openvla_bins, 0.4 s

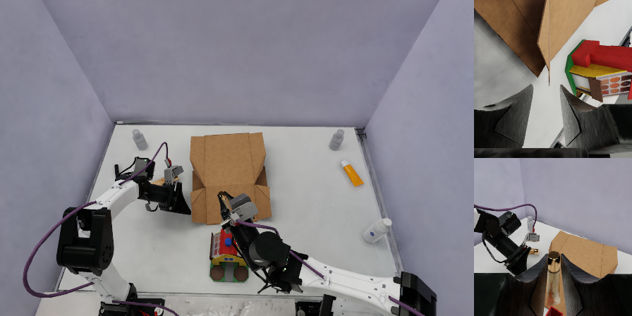R -36 99 717, -49 -79 37, 87 -44 21, 15. L -180 183 975, 78 27 57, 60 -8 -79, 36. Camera 980, -1 -56 -83

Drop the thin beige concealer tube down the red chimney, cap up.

128 134 135 128 128 128 0 128 128 128 128 128 128 105
